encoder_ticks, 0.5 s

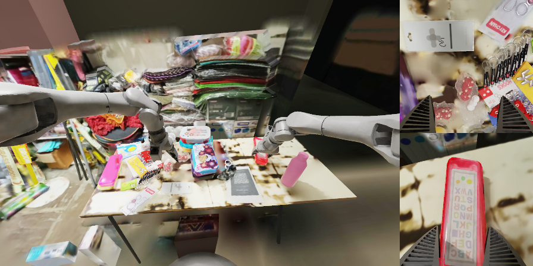R joints 29 -48 -107 -69 126 -28 -34, 690 -344 46, 44 -9 -89, -21 -98 -1, 81. L joints -38 44 107 -82 35 -42 -52, 593 205 99, 21 0 -98, 0 100 0, 113. Base. Camera 54 26 684, 80 0 -60, 0 -100 1
2378,1500,834,1260,3485,1733,1657,81,1615,2548,3261,1119,2450,1570,1460,113,0,0,2048

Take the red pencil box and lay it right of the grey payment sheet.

2361,1516,833,1283,3479,1743,1671,70,1623,2532,3261,1141,2440,1584,1453,115,0,0,2048
